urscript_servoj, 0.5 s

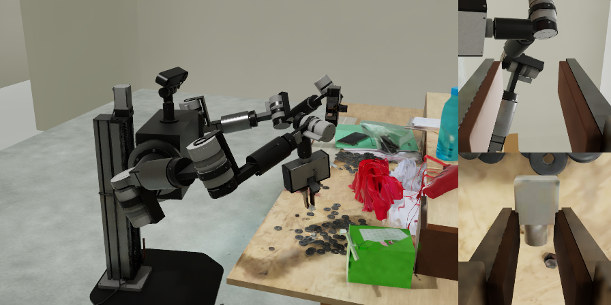R joints 23 58 2 -74 109 95 103, 609 -339 82, 13 20 -97, -83 -51 -22, 14. L joints -14 88 141 45 37 60 -41, 669 -50 306, -13 -99 9, 1 9 100, 24. Torso joints 318. Base. Head -18 22. Camera 569 -1861 802, -13 93 -34, 99 14 0
servoj([0.4029, 1.0109, 0.0264, -1.2968, 1.8986, 1.6534, 1.8011]) # right
rq_move(206) # right
servoj([-0.2429, 1.5346, 2.4640, 0.7925, 0.6475, 1.0514, -0.7095]) # left
rq_move(172) # left
set_torso([0.318])
set_base([0.000, 0.000, 0.0000])
set_head([-0.3113, 0.3831])

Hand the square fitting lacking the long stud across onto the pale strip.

servoj([0.3712, 0.9484, 0.1573, -1.3749, 1.9517, 1.4420, 1.6814]) # right
rq_move(217) # right
rq_move(171) # left
set_base([0.000, 0.000, -0.0003])
set_head([-0.3103, 0.3835])
